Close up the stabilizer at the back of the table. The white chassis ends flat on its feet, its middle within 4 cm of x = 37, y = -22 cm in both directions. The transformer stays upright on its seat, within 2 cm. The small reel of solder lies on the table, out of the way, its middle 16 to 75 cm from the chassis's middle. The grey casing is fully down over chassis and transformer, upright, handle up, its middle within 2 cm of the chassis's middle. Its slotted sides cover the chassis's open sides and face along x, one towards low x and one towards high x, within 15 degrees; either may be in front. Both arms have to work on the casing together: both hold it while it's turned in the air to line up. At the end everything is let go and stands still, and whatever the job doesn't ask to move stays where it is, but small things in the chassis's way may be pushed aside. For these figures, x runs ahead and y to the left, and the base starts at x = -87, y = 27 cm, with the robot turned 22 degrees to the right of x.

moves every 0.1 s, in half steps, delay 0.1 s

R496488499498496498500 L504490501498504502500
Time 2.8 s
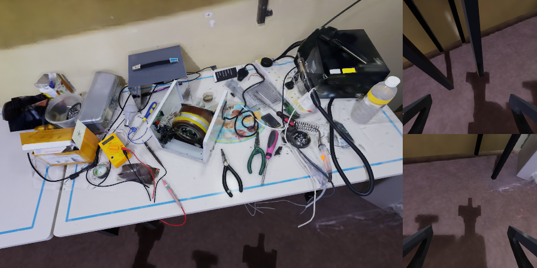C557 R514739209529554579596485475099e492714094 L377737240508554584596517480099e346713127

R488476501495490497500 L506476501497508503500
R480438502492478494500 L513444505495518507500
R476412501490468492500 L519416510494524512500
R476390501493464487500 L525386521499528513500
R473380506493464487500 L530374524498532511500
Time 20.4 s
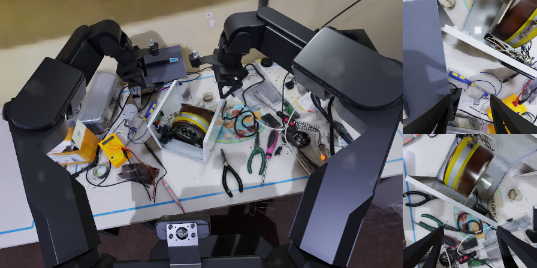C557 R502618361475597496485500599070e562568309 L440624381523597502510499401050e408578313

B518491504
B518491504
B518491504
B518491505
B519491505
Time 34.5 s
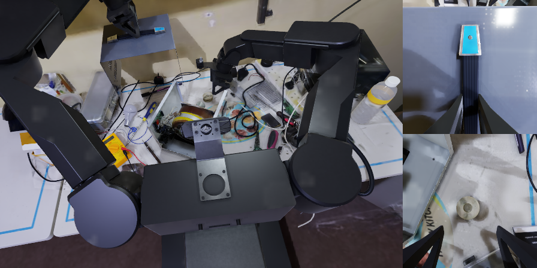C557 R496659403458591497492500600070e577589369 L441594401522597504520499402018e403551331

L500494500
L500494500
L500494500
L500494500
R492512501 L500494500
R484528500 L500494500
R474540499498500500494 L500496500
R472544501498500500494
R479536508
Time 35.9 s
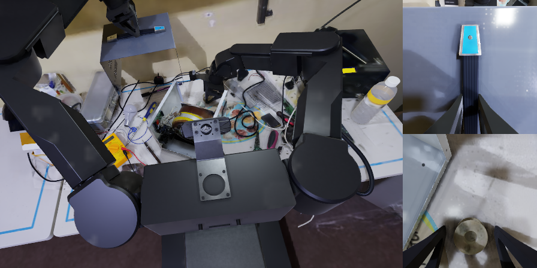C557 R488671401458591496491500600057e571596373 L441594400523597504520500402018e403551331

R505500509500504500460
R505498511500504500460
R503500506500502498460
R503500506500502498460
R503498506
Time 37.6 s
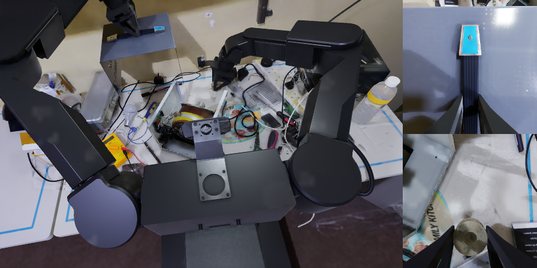C557 R497657403459591496491500600041e579589368 L441594400523597504520500402018e403551331

R506488505
R506488505
R506488505
R506488505
R508488505
R506488505
R508488505
R508488505
R508488505
R508488505
R508488505
R506492505
R502496502
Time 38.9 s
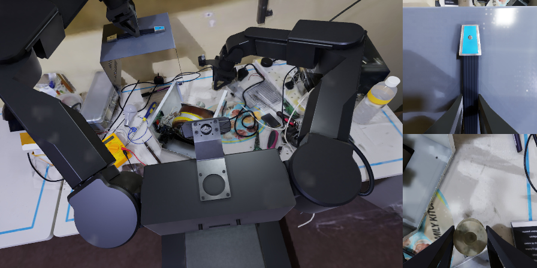C557 R498656403458591496492500600040e580589368 L441594400523597504520500402018e403551331

hold
hold
R509494489500498500490
R517492476500496500490
R529486455500492500490
R536482442500490498490
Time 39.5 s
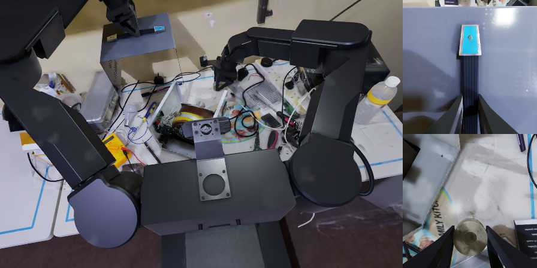C557 R500655400458591496490500600040e583588366 L441594400523597504520500402018e403551331

R537482440500488498490
R535482439500488500490
R535486435500488500490e552502469
R540486432500488500490e556504466
R521488454500492502490
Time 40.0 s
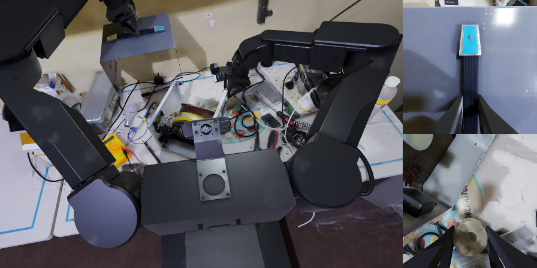C557 R510651386459591492482500598040e595586359 L441594400523597504520500402018e403551331

R521492454500490500490
R526486444500488500490
R539480434502488500490
R525486456502492500490
R517492452500490500490
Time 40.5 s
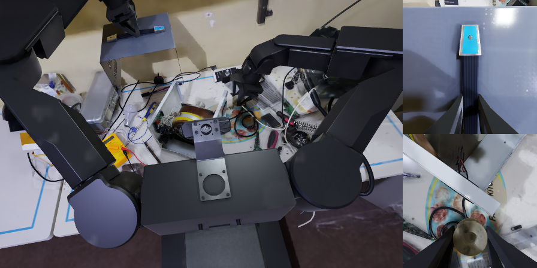C557 R517648374460591489474500597040e604586352 L441594400523597504520500402018e403551331

R517492439500486500490
R524490424500482500490
R517492450500488500490e524508478
R499502450500486500490e511514495
R487508438500480502490
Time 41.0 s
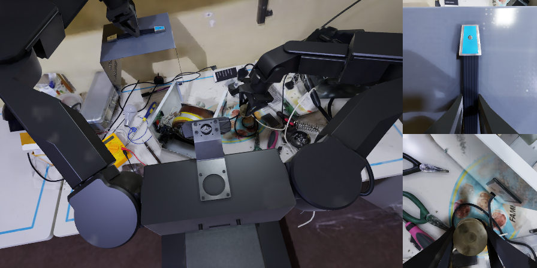C557 R521646361462591486464499593040e610586347 L441594400523597504520500402018e403551331

R489520418498472500490
R492512447500482500490
R487524456500486500490
R479540451500486500490
R475550433496482500490
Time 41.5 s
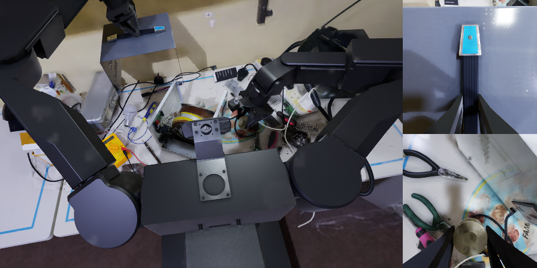C557 R519650349463591483453497588040e610589348 L441594400523597504520500402018e403551331

R481532448496484500490
R486538458496490500490
R486556466
R483570450494494497490
R489562457494494497490
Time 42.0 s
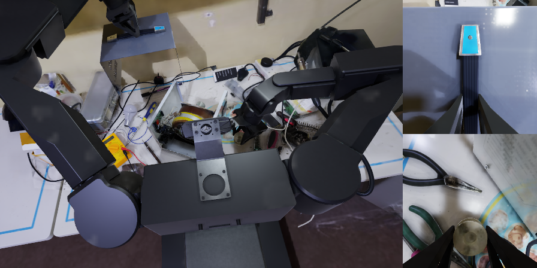C557 R515662341464591482448497586040e607596353 L441594400523597504520500402018e403551331

R491550469496494500490e486552517
R494536483e493540509
R493524489
R492508497500496500516
R494506497500498500516
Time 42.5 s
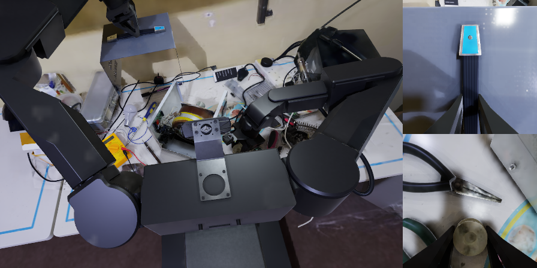C557 R515671336464591479447499585041e605605355 L441594400523597504520500402018e403551331

R494506497500498500514
R496506498
R496504498
R496504498
R496504498
R496482498
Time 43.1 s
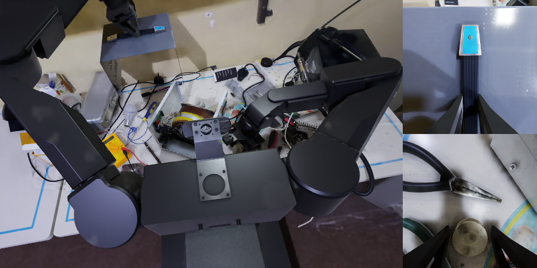C557 R515671336465591479447498584054e605604355 L441594400523597504520500402018e403551331

R496458500
R490414501502494502500
R487384507506490505500
R479376512511484509493
R473380509511480509493e486434497
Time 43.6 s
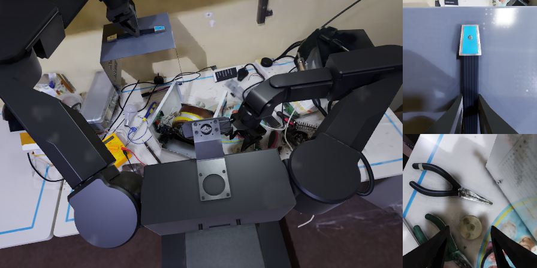C557 R514655335465590475443500582053e604595354 L441594400523597504520500402018e403551331

R472394513511482507492e482444502
R470404521509486509500
R482442518506494505500
R488476519506502503500
R495494508
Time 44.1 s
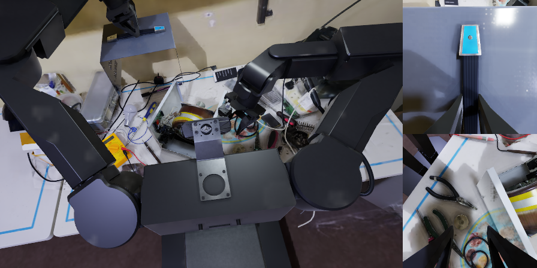C557 R509634335463590475433493574044e602583353 L441594400523597504520500402018e403551331

R497496506
R498496504
R498496504
R497496506
R498496504
R497496506
R498496504
R497496506
R498496504
R497496506
R497496506
R498496504
R497496506
R498496504
R498496504
R498496504
R498496504
R498496504
R498496504
R498496504
R498498504
hold
R498498502
R496496502502498502500e496496502
R487496505503496506500e490488503
R475494507505492509500e481478508
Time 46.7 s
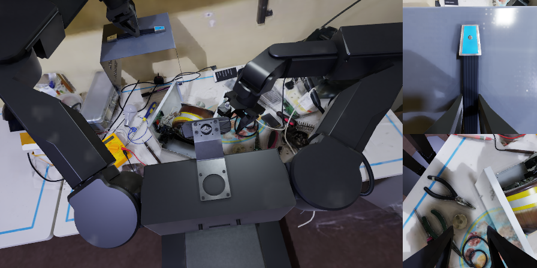C557 R508634336462589476433491574044e601582354 L441594400523597504520500402018e403551331

R469492509507488511500e471466509
R463490510511484513500e465454508
R465492510511480511500e461448506
R465492508509478509500e455444505
R469494509509476507500e454442501
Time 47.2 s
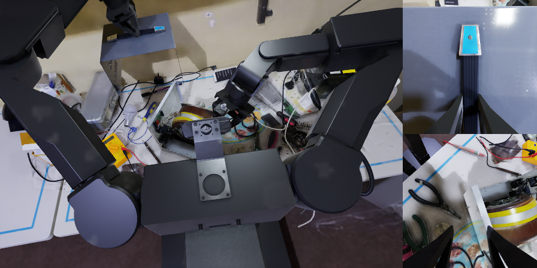C557 R500633337454585475425477562044e594574355 L441594400523597504520500402018e403551331

R477496510510474505500e454440497
R483496508508476503500e456442493
R489498509508478499500e459446492
R497498508507480495500e461450490
R499500510505484494500e467458488
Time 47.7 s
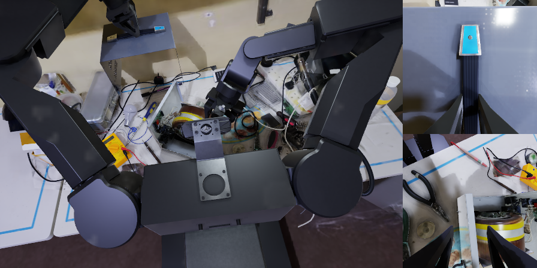C557 R495632337457585470414470541044e584562355 L441594400523597504520500402018e403551331

R501498510504490496500e475466489
R501498510502494496500e485478492
R501496506e492488495
R499498506
R502498504
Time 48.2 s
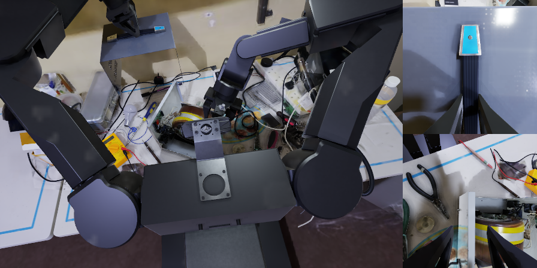C557 R495633338461586467410472533044e579556353 L441594400523597504520500402018e403551331

R502498504
R502498504
R502498504
R500496504
R500496502
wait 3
R500500498
R498504498
R497510492
R498518486
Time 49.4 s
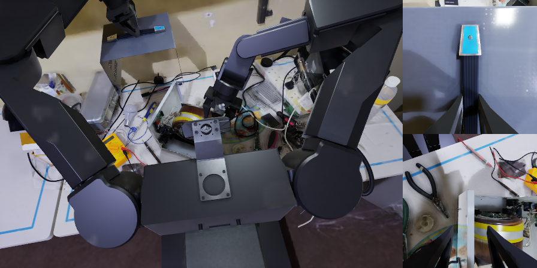C557 R494633339460586469410471534044e579556353 L441594400523597504520500402018e403551331

R498524478
R501528472
R501532470
R499532472
R495534471496498498494
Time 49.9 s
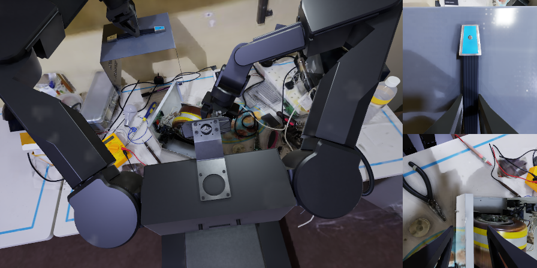C557 R492637337460587470411470535044e576557356 L441594400523597504520500402018e403551331

R493534469496498498494
R499528470494496497494
R501522474494494497500
R502514482496496498463
R504508484498496498464
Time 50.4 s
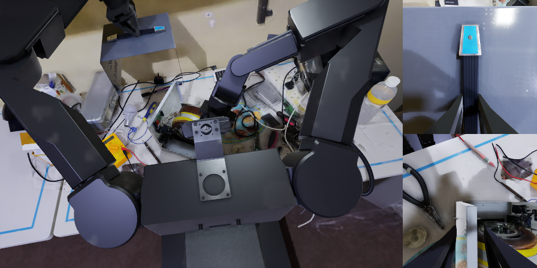C557 R490643334460587470411471534028e572560359 L441594400523597504520500402018e403551331

R503504486498498500479
R495500493498500502492
R495498493498500502492
R495498493498500502493
R495500493
R495500493
R495498493
R495498491
R496498496
R498498500
R501496508498498502493
R504496519498496502493
R503496528500496504492
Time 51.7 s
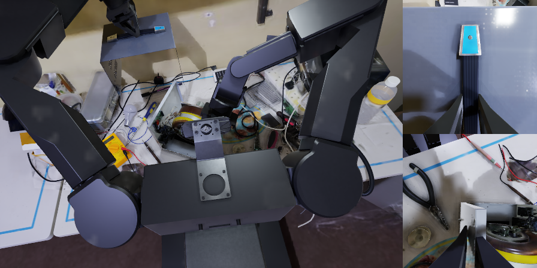C557 R492644333463587468409474532008e572560359 L441594400523597504520500402018e403551331

R502494536
R501494542502502504493
R503494551504504504493
R498494554503506506493
R498494558503506506493
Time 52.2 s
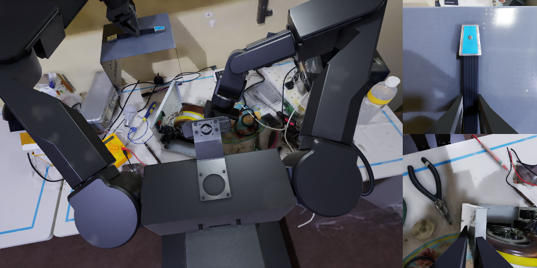C557 R495644336468587462406476524007e573562360 L441594400523597504520500402018e403551331

R497494562505508507493
R500500500500500500493 B500500500
R500500500500500500493
R500496500
hold
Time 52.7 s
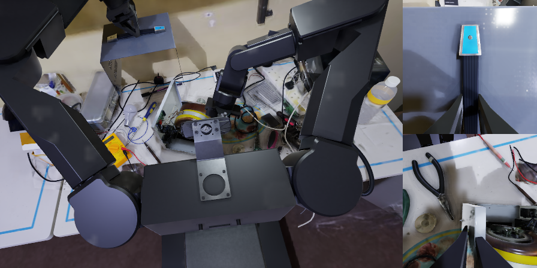C557 R496644338469587461405477522007e574564360 L441594400523597504520500402018e403551331

hold
hold
R500496504
R499496506
R500494516502498502494
R503494525
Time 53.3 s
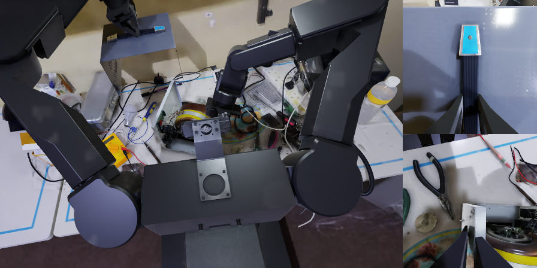C557 R497644338470587461405477520007e574564360 L441594400523597504520500402018e403551331

R501492532502500504494
R500492540502500504494
R497492546501504506494
R495492550501506508494
R494492556503508508494
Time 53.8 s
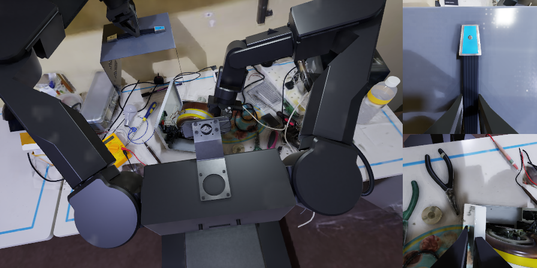C557 R499644341476587457403479513006e575566362 L441594400523597504520500402018e403551331

R494492560505508509494
R494490560505508509495
R493490562505510509495
R493490562505510509495
R494490560505508509495
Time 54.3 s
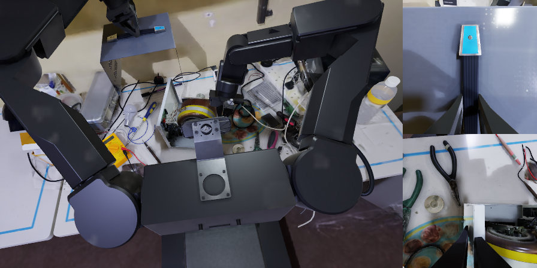C557 R501644347478587455403480510005e577570363 L441594400523597504520500402018e403551331

R494490560505508509495
R494490560505508509495
R495490562505510509495e511496495
R497490562505510509495e511492493
R499492562507508507495
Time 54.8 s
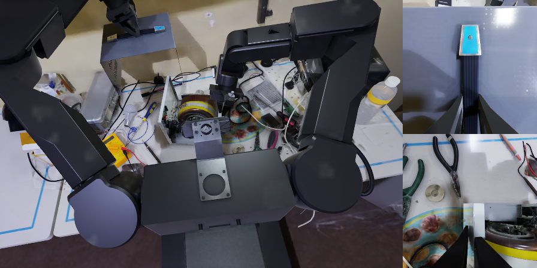C557 R502644353478586453403479507006e577572364 L441594400523597504520500402018e403551331

R501492564507508507494
R501492564507508507494
R500500500500500500495
R500500500500500500495
R501496490498490504495
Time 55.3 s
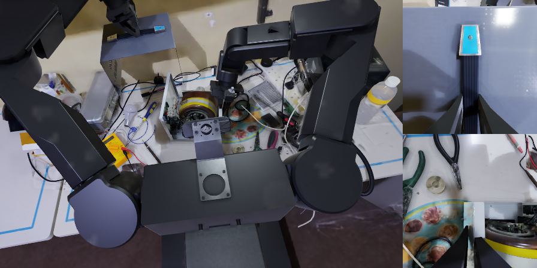C557 R503644357480587455402480505005e577572364 L441594400523597504520500402018e403551331

R495496487
R493496487
R493496487e500494498
R493496487e500494498
R495496487
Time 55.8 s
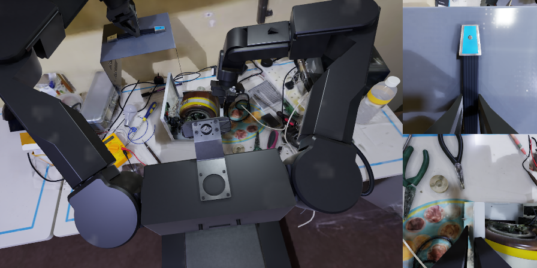C557 R503644358481587455402481504005e577572364 L441594400523597504520500402018e403551331

R495496489
R495498487
R495496491
R496496496
R497496506
R499494514
R500494522
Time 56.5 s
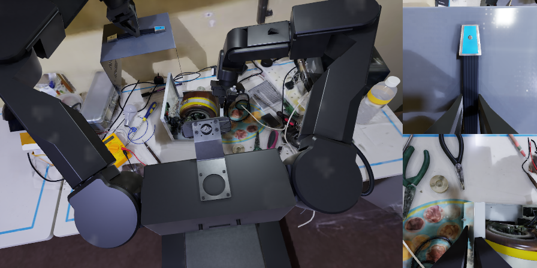C557 R503644358481586453402480502006e576571364 L441594400523597504520500402018e403551331

R499494530e496488498
R498494540e494486497
R499492548506504503495
R498494552508506503495
R496494554508506503495
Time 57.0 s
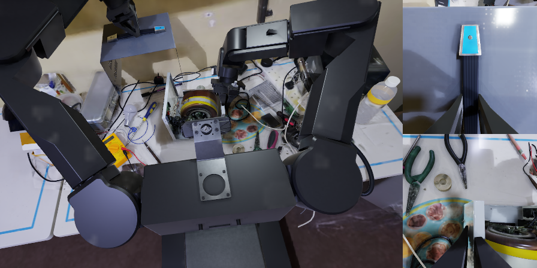C557 R504644360483585449402480500005e575570363 L441594400523597504520500402018e403551331

R496494556508506505495
R498494560508508505495
R497494562508508505495
R499494562508508503495
R501494562508510503495
